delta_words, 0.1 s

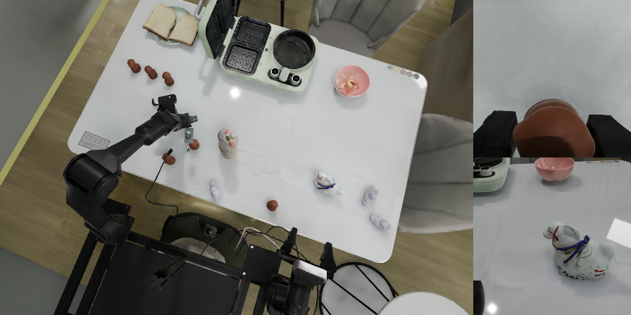R 208 746 -74, 35 31 88, 93 0 -37, 83. L -217 901 328, -6 94 33, 98 0 18, 35. Camera 944, 0 98 21, 100 0 0

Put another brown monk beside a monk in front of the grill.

R right 0 tipaway 0 open 1 L right 1 up 23 away 13 tipaway 1 ccw 1 close 35
